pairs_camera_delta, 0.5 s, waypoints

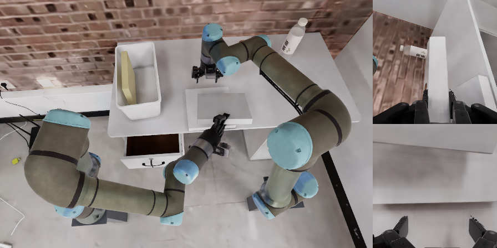R 100 -215 1078, 0 40 92, -100 4 -1, 88. L 159 -20 881, 55 -58 60, 4 73 68, 29. Camera 914, -1 -45 -89

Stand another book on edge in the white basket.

R: position x=+0 y=+0 z=+0 | L: position x=-5 y=-51 z=-58 rotation rx=-17.7 ry=+2.7 rz=-1.7 grip=-29
